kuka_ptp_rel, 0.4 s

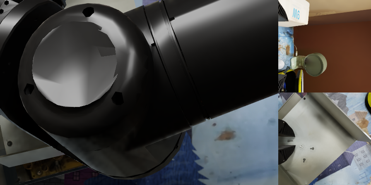R joints -72 -8 103 -110 -162 -49 -77, 297 83 102, 0 0 -100, -57 -82 0, 17. L joints 21 10 4 -137 9 38 -5, 471 223 213, 95 -16 -28, -17 -99 0, 94. Camera 152 -18 854, 18 3 -98, -8 -100 -4

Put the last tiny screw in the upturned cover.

R: PTP_REL {A1 -0.82, A2 -0.26, A3 -0.56, A4 -1.16, A5 -0.24, A6 -0.56, A7 -0.94}
R: GRIP(18.0)
